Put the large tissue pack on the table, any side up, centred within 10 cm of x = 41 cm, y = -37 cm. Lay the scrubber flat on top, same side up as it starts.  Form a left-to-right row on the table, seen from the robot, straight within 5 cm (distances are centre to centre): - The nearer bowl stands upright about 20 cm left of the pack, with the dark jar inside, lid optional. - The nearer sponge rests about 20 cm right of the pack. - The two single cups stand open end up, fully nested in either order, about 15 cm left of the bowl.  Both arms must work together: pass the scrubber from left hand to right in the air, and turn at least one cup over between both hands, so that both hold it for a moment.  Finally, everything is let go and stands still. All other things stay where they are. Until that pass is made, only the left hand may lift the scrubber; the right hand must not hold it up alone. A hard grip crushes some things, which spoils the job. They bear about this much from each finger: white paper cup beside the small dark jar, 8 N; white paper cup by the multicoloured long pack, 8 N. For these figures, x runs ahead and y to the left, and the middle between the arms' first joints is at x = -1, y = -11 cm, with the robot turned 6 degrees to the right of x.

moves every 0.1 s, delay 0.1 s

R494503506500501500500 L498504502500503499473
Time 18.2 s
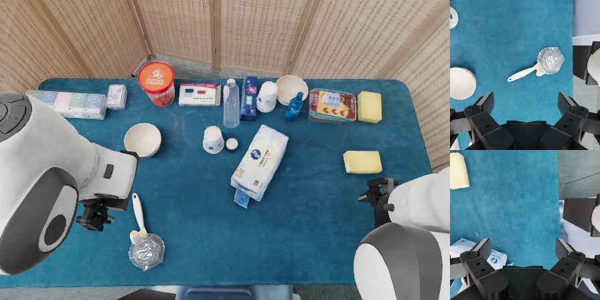C569 R570639264502600501488501401085e553556146 L443642277498600498489498401085e430556161

R488506513500502500500 L497508504499505499473
R479511523500504500500 L494515507499510498476
R471517531499506501500 L491523510498513497491
R465521537498507502500 L489530512497515496500
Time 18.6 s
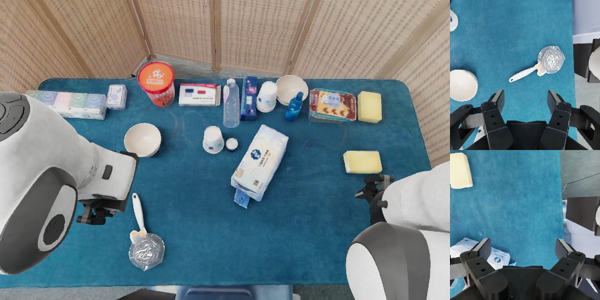C569 R567640266503600503487503401085e553555147 L442642278499600499484498401058e430556162

R473518530497506502500 L491527510496511497500
R473518531497506502500 L492528511496512498500
R472517533497507503500 L493528512496514498500
R468518537498507503500 L492530513497516498500
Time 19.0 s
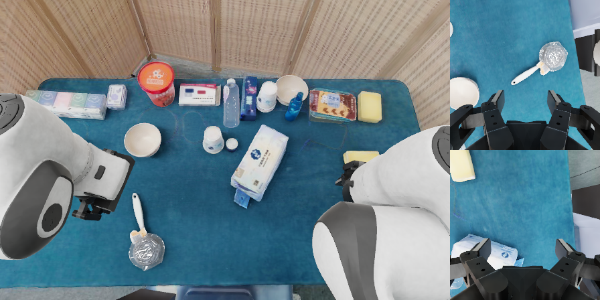C569 R560644274504600502482503402085e553552157 L440648280502600497473498404058e429554167

R472515530498506503500 L492526511497513498500
R471517531498506502500 L491527511497513498500
R470518533498507502500 L490528512497514498500
R466519537498507503500 L489530513497516498500
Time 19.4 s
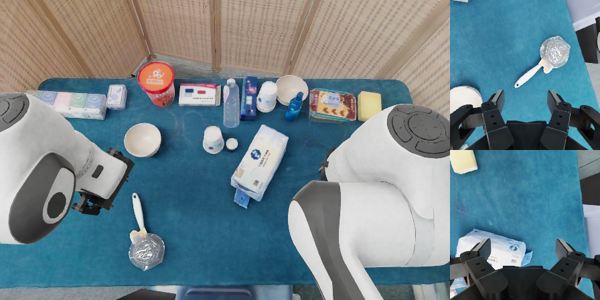C569 R552648283504600502476503403085e553549167 L438654283505600495461497408058e428552173

R471516530498506503500 L491525511497513499500
R470517532498506503500 L491526512496514499500
R470518533498507503500 L491527513496515499500
R467520537499508503500 L489528516496516499500
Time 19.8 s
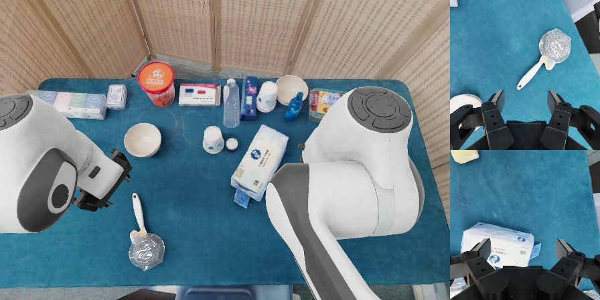C569 R545651290503600502472502404085e553548176 L436659284507599493451497413058e428550179

R472517530498506502500 L490524514497513499500
R471518531498506502500 L490526514497513499500
R471519533498506501500 L491528513497514498500
R469520537499507501500 L491530513496516498500
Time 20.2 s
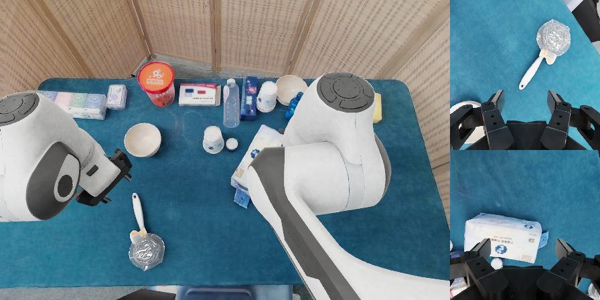C569 R536656299501600501465501406085e553548188 L433666287508599490438497421058e427549187

R476517531499505500500 L493525511497512498500
R476519533499505499500 L494527511496512498500
R475520535499505499500 L496529511497513497500
R472521538499506499500 L496532510497515496500
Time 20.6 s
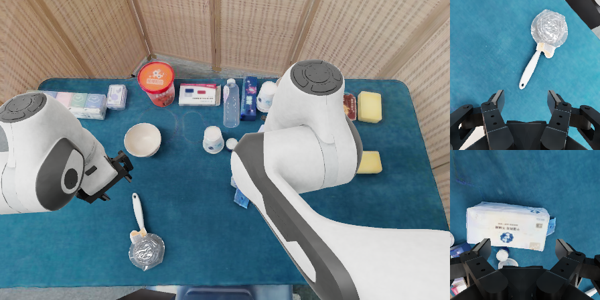C569 R528659306500600501460501408085e553550199 L431672289508599487428497430058e428548195

R477518532499505499500 L498528509497512497500
R477523532499505499500 L498529506496512497500
R477527532499506499500 L500530505496513496500
R475531534499507499500 L500533505497515495500
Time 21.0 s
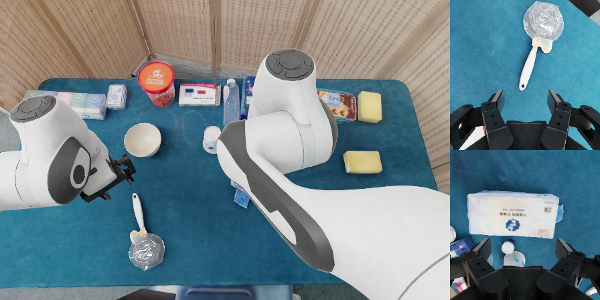C569 R521664314500600500455500411085e553553209 L430678289508598484420497440058e429548202

R479527528499505499500 L500528505497511496500
R482531525499503499500 L500528503497511497500
R487533521 L501526502497510497500
R491533518 L502525502498510497500
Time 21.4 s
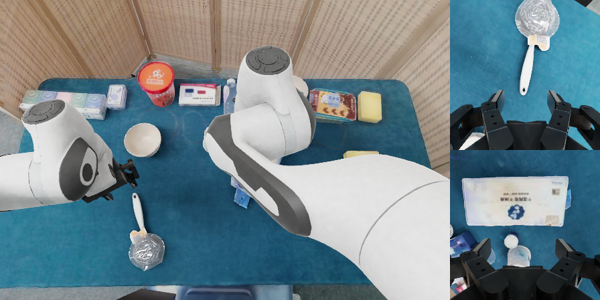C569 R515670320499600500451499413085e552557218 L430684289509598481414498450058e430549209

R493531515 L502523502498509497500
R494527514 L501521502498507498500
R496520512 L501517502498506498500
R497517511 L501515502499505498500
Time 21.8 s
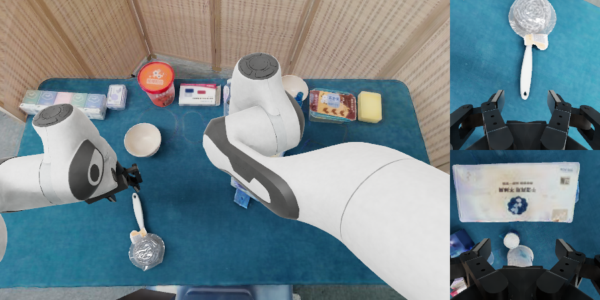C569 R512679324499600499451499413085e552561225 L430689288509597478409499459058e432549213

R499515509 L501513503499504498500
R499514508 L501513503499503498500
R500515507 L501513502499503498500
R500515507 L501514502499503498500
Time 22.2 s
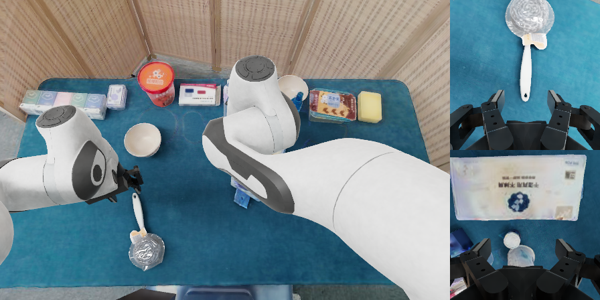C569 R511682325499600499451499413085e551563228 L430691288509597478407500462058e432550215

R500515507 L501514502499503499500
R500513507 L501512502
R500510507 L501511502
R501508506 L501509503
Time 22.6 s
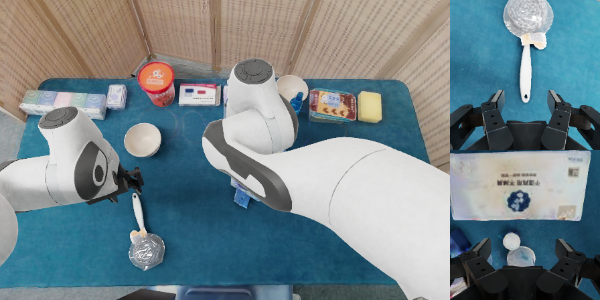C569 R511684325499600499451499413085e551564229 L430692288509597477407500464058e432550216

R501506506 L500509503
R502506506 L500508503
R502506506 L500508503
R502506505 L500508503
R501506505 L500508503
R500506504 L500508503
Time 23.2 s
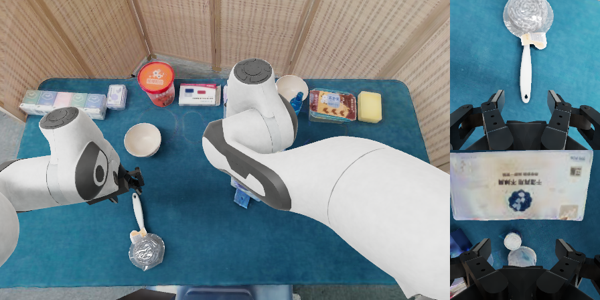C569 R511684326499600499451499413085e551564230 L431692288509597477407500464058e433550217

R500505504 L500508503
R501504504 L500506502
R501504504 L500504502
R501504503
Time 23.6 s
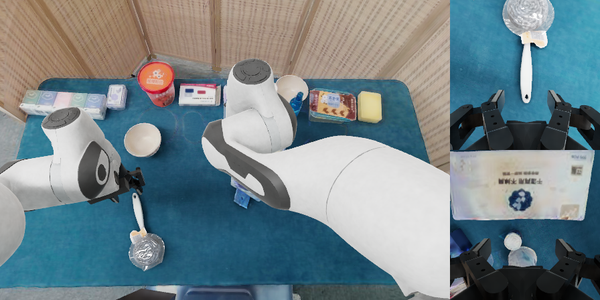C569 R511685326500600499451499413085e551564230 L431694288509597476406500465058e433551219

R501504503
R501504503
R501504503
R501504503
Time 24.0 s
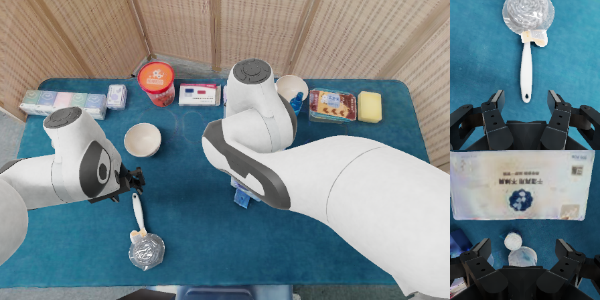C569 R511685326500600499451499413085e551564230 L431695289509597476406500465058e433551220

R500504503
R499503502
R499502501
hold
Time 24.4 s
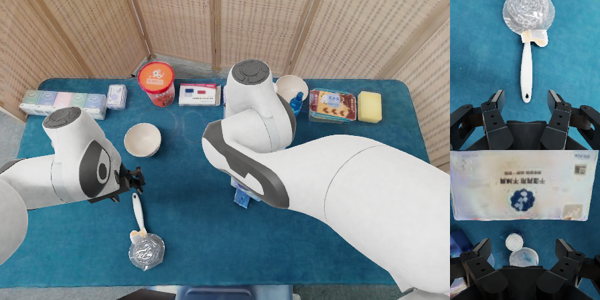C569 R511686327501600499451500413085e551565231 L431695289509597476406501465058e433551220

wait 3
R500505500 L500504498
R500511500 L500508497
R500526499 L501518494
R500539498 L501529491
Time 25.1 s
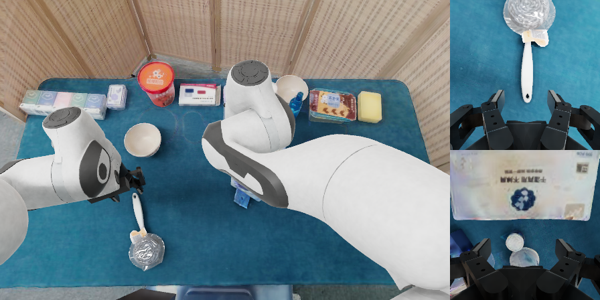C569 R511686327501600500451500413085e550565231 L431695289510597476406501465058e433551220

R500536497 L501528491
R505534493 L502534489
R511528490 L503536488
R523517484 L504533490
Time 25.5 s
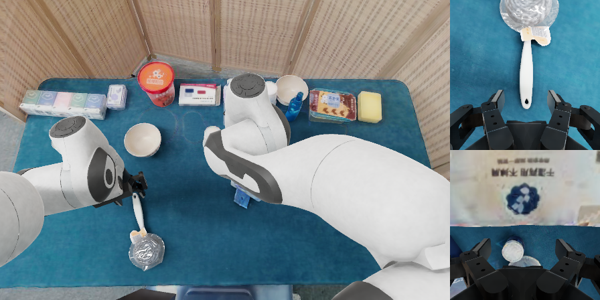C569 R511698327501600499451500413085e550570236 L431702287510597477407501464058e435553225

R533508478 L504528490
R541501473 L503520492
R547495468 L503513495
R551491464 L503507496
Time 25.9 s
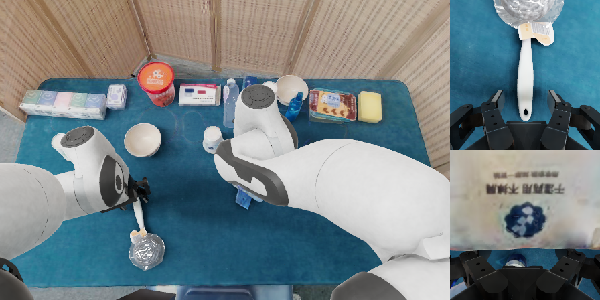C569 R518703324501600500449500414085e552570236 L431710285510597476406501465058e437555231

R553490460 L503503497
R551491460 L503502497
R545491461 L503502497
R535491467 L503502497
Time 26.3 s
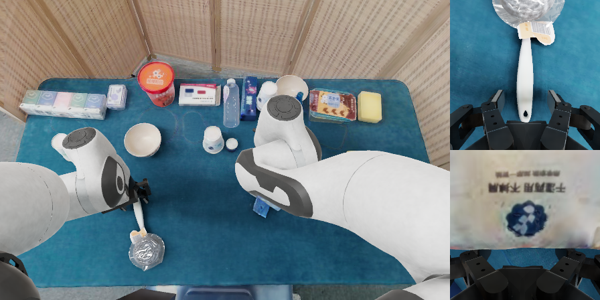C569 R532703318502600500450501413085e556566232 L431711285509597476406500465058e438556232

R528491470 L503502497
R523492474 L503502497
R520492476 L502502497
R518493478 L500501497
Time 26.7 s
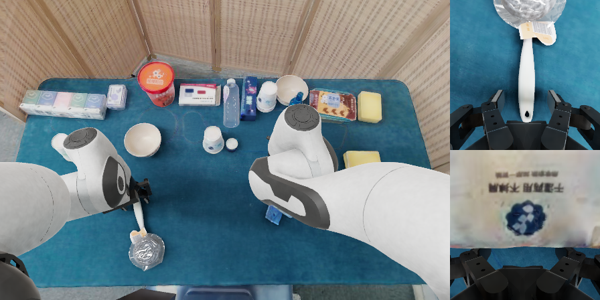C569 R540703313502600500450501413085e558563228 L432711285509597476406501465058e438556232

R516493479 L499501498
R514493481 L498500499
R512493481 L498500500
R512493482 L498499500
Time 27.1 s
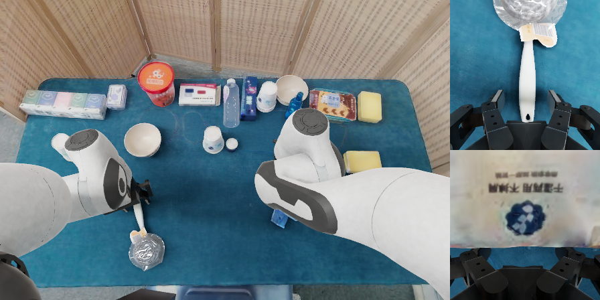C569 R544703310503600500451501413085e559562226 L432711284509597476406501465058e438556232

R512493482
R512493482
R510493483
R507493485
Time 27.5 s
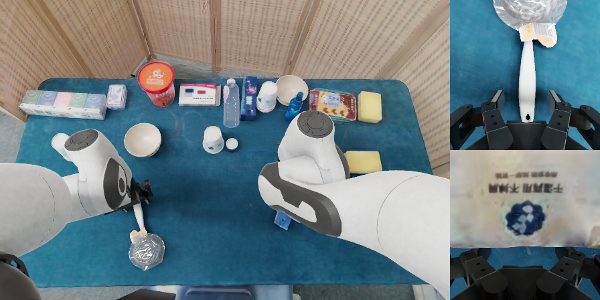C569 R546703309503600500451501413085e560561226 L432711284509597476406501465058e438556232

R505493486
R504494487
R504494487
R504494487
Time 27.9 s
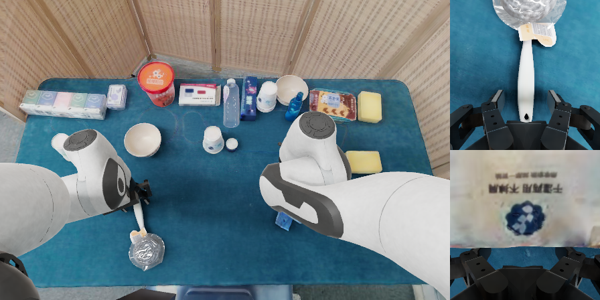C569 R547702309503600500451501413085e560561225 L432711284510597476406501465058e438556232

R504494487
R504494487
R504494488
R502494491
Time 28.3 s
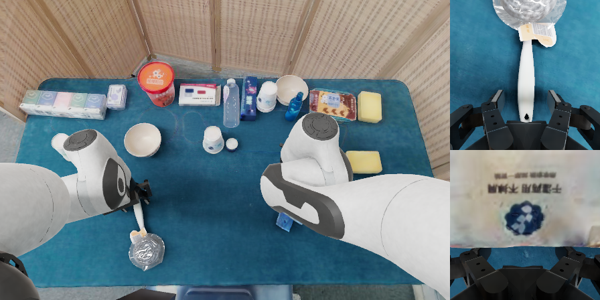C569 R547702307501600500451500413085e560560224 L432711284510597476406501465058e438556232

R500496495
R498498499
R497500501
R496501503
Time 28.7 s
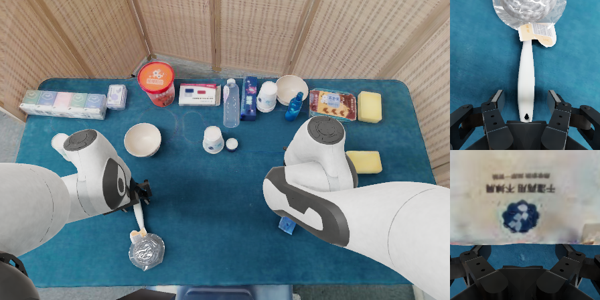C569 R548700305501600500450500413085e560558221 L432711284510597476406501465058e438556232

R496502503
R496502503
R496502503
R496502503
R496502503
R496502503
R497502503
R498502503
R499502504
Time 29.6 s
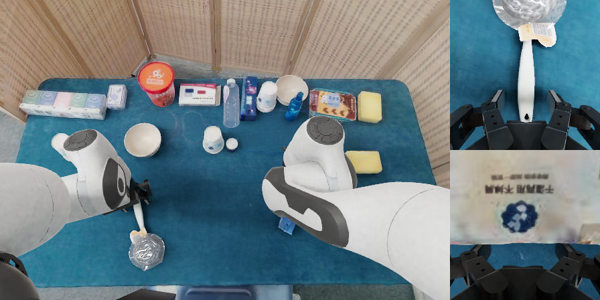C569 R548700305501600500451500413085e560558221 L432711284510597476406501465058e438556232

R499502504
R499502504
R499502504 L500499500500501500460
R499502504 L500499500500501500460
R500502503 L500499500500500500460
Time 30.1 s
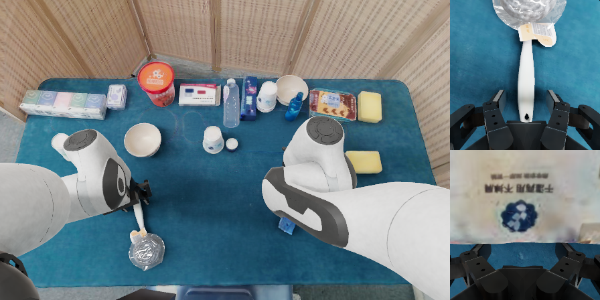C569 R548700305501600500451500413085e560558221 L432711284510597476406501465048e438556232

R500502503 L500499500500500500460
R500502503 L500499500500500500474
R500502503 L500500500500500500481
R499502503 L500500499500500500481
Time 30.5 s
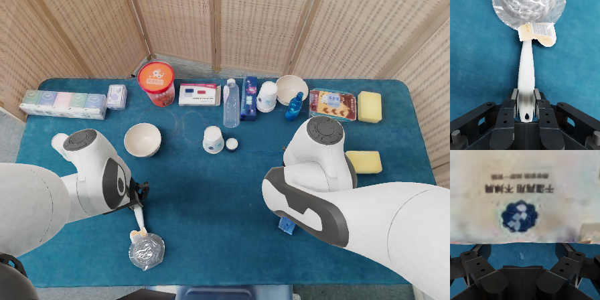C569 R548700305501600500451500413085e560558221 L432711285510597477406501465019e438556232

R499502503 L500500499500500500481
R499502503
R499502502
R500502502
R500502502
R496495504 L500491499
R492487506 L500482499
R486466508 L501464500499497500490
R483447509499499500500 L503447499499493500490
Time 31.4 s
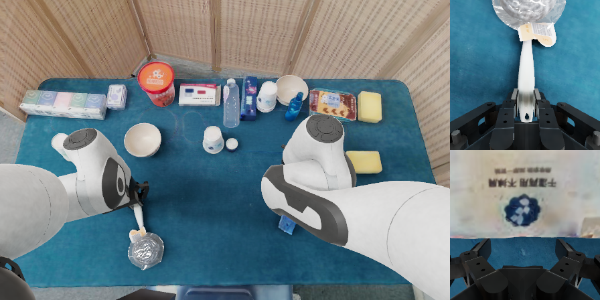C569 R546699306500600500450500413085e560558220 L432709285509597477406501467019e437555230

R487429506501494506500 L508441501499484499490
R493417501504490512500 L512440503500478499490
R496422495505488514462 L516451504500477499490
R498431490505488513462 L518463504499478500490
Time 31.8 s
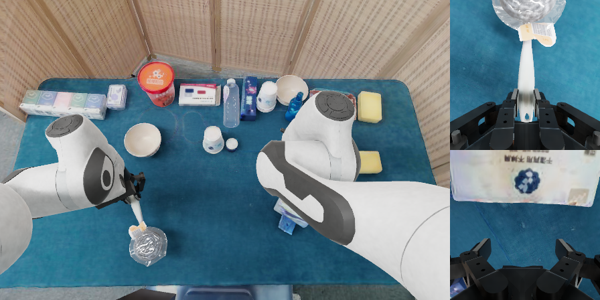C569 R540682311490600502456497410083e558554213 L434694287512597479411501454020e433550218

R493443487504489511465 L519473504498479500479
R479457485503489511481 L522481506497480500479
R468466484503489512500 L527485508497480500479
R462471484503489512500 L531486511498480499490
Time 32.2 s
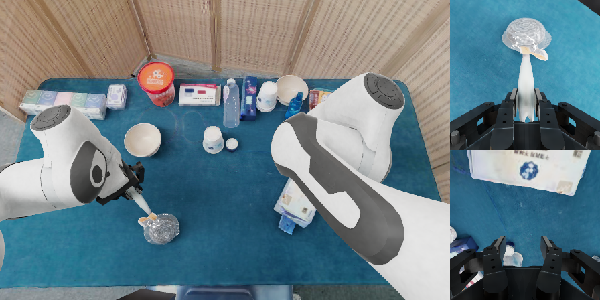C569 R537665310476597506466497406047e557550201 L437686289516597482422501438021e431549209

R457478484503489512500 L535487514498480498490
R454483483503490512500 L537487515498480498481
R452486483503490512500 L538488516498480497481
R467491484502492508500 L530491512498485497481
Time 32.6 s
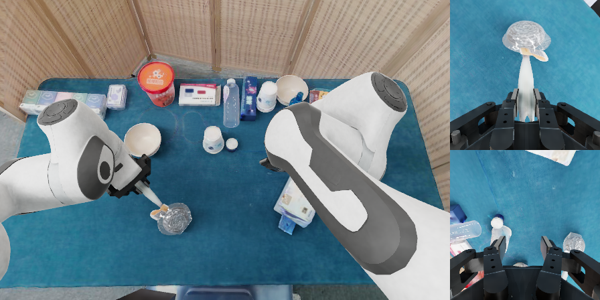C569 R524658309461592507477497403047e555549198 L444683293518597485434501425019e432549209

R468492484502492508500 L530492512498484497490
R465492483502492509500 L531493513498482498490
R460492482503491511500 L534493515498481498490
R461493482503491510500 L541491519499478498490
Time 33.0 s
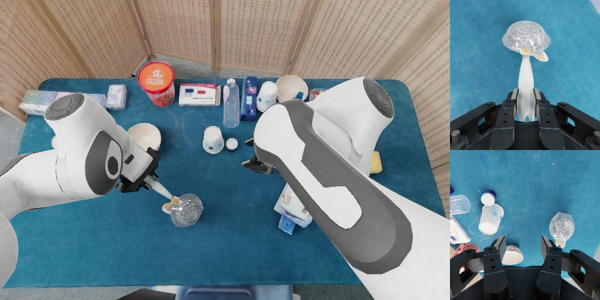C569 R513656307451587506485499401047e554549197 L450680296520597488445501416019e433548209

R466494483502492508500 L547490522499475498490
R479496486501494505500 L550489522499472498490
R490497488500496502500 L551489520499472498490
R497498490 L540493515499479498490
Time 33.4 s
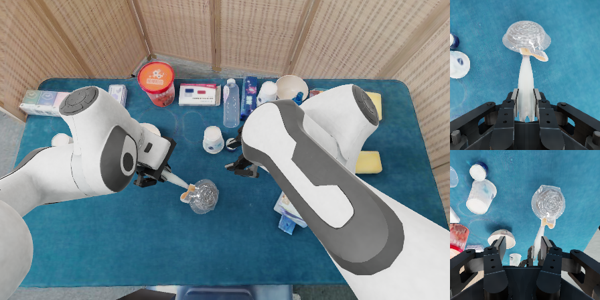C569 R503655305444582505492501400047e553549197 L461676300523597493466501406019e434548208

R499499491 L536493512499483498490
R499499491 L532493509499486498490
R499499491 L531493508499487497490
R499499491 L531493507499488497490
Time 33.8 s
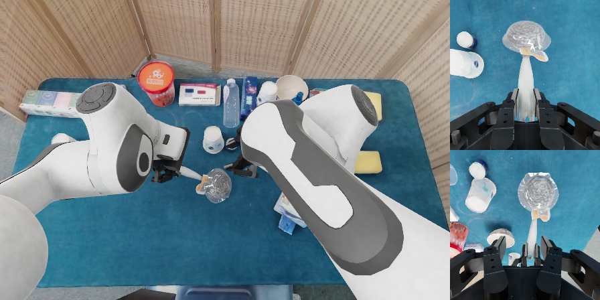C569 R503655305443582505493501400047e553549197 L469673303523597497480501402019e436548208

R499499491 L527495506499490497490
R500499492 L524495504499493498490
R501498494 L522496503499495498490
R502498495 L521496502499496497490
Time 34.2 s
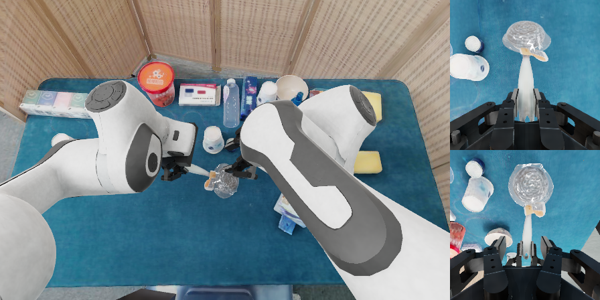C569 R502655304443582504494500400047e553549197 L474672304523597498486501401019e436548208

R502497497 L521495502499496497490
R502498498 L521495502499496497490
R502498498 L521495501499497498490
R502498499 L519496501499497498490
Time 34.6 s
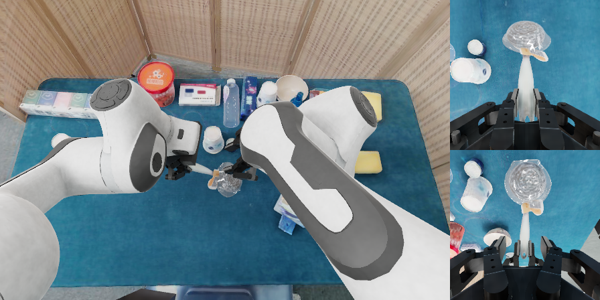C569 R502655303443582504494500400047e553549196 L476671305524597499487502401019e437548208

R502498499 L516497500499497498490
R501498499 L513498500498497498490
R501498499 L512499500498497498490
R501498499 L511499500498497498490
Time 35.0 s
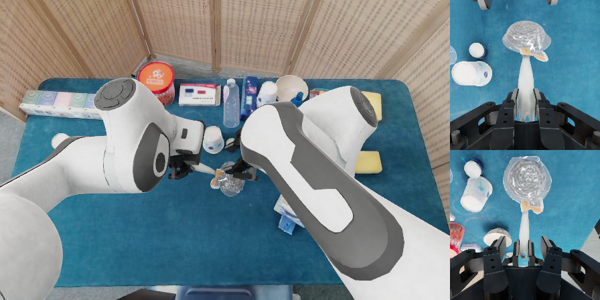C569 R502655303443582504494500400047e553549196 L478670305524597499487502401019e437548208

R502498499 L511499500498497498490
R502498499 L511499500498497498490
R502499499 L511499500498497498490
L511499500498498498490
L508500500
L504501500
